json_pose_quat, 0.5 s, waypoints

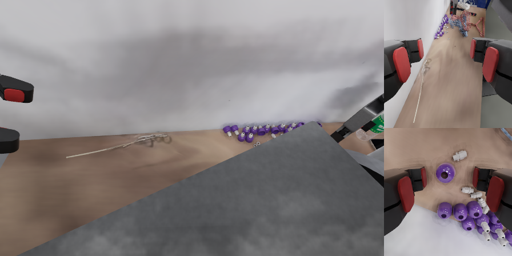R 233 -804 16, 0 0 -100, -11 99 0, 106. L 470 193 496, -14 -79 -60, -99 17 1, 106. Base. Head -25 55. Camera 126 -28 778, 50 -22 -84, -42 -91 -1
{"right": {"position": [0.233, -0.804, 0.016], "rotation": [0.002, -0.053, 0.999, 0.000], "gripper": 0.106}, "left": {"position": [0.470, 0.193, 0.496], "rotation": [0.344, 0.576, -0.684, 0.286], "gripper": 0.106}, "base": [0.000, 0.000, 0.000], "head": [-0.435, 0.959]}

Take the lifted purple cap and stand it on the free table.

{"right": {"position": [0.229, -0.805, 0.019], "rotation": [-0.003, -0.055, 0.998, 0.003], "gripper": 0.085}, "left": {"rotation": [0.344, 0.576, -0.684, 0.287]}, "base": [0.000, 0.000, 0.002], "head": [-0.434, 0.957]}
